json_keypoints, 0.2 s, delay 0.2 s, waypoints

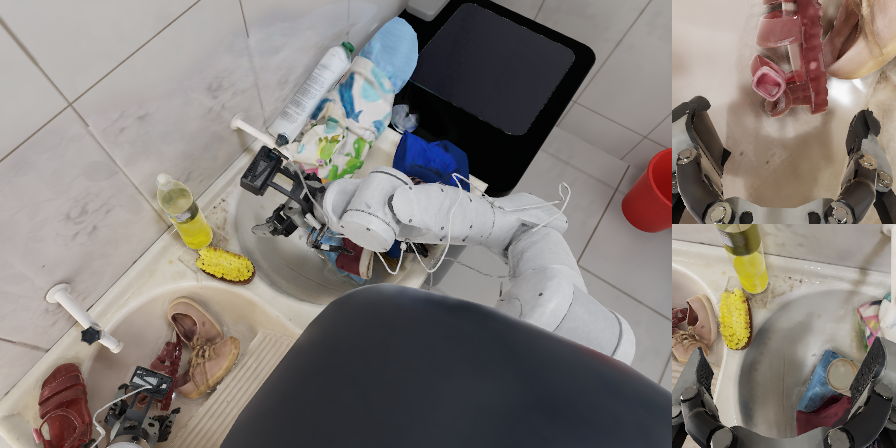R 453 -238 199, 80 13 -59, 17 -99 1, 120. L 481 174 -62, 48 -36 -80, -87 -30 -39, 102. Camera 152 -14 892, 24 -34 -91, -81 -58 0
{"right": {"points": [357.9, -253.4, 270.4, 441.5, -168.7, 198.7, 465.1, -306.9, 200.0]}, "left": {"points": [423.5, 216.5, 34.3, 427.8, 155.5, -85.6, 534.1, 191.9, -38.3]}}

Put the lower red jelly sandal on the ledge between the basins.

{"left": {"points": [430.5, 208.4, 17.4, 434.0, 147.6, -102.7, 540.9, 184.0, -55.7]}}
